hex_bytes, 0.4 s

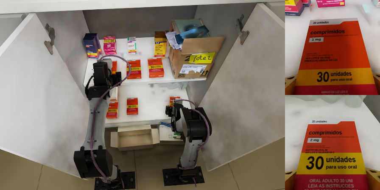R 212 920 531, 10 51 85, 99 -1 -11, 72. L -179 601 540, -6 52 85, 100 1 6, 76. Camera 938, -1 82 57, 100 1 0

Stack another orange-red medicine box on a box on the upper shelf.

8C87FC63A7FF7E67F844981B7FD7FA80281F7FB0E0
